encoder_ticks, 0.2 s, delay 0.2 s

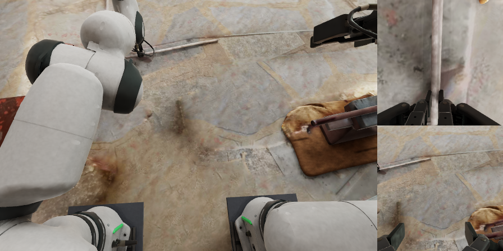R joints -2 -64 -10 -163 -6 127 -7, 349 -313 550, 48 1 -88, -1 -100 -1, 89. L joints -17 81 19 -54 -25 139 -101, 779 178 30, 13 1 -99, 96 25 13, 14. Camera 65 3 861, 36 -5 -93, -6 -100 3
2023,1321,1931,199,1984,3493,1972,89,1859,2973,2259,1438,1766,3630,895,14

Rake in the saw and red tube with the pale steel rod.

2023,1321,1931,199,1984,3493,1972,89,1858,2968,2234,1423,1782,3637,976,0
